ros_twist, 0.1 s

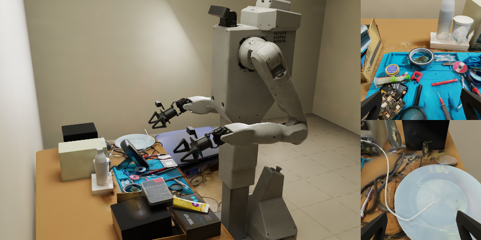R 435 -227 131, 89 -1 -45, -2 -100 -3, 79. L 450 269 160, 95 -1 -32, 0 -100 1, 89. Camera 966 1697 884, -32 -88 -34, -94 34 0

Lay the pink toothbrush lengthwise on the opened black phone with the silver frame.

right_twist: {linear: {x: -0.004, y: 0.089, z: 0.008}, angular: {x: 0.15, y: 0.27, z: -0.11}}
right_gripper: {position: 0.070}
left_twist: {linear: {x: -0.033, y: 0.123, z: 0.014}, angular: {x: 0.05, y: 0.00, z: 0.04}}
left_gripper: {position: 0.089}
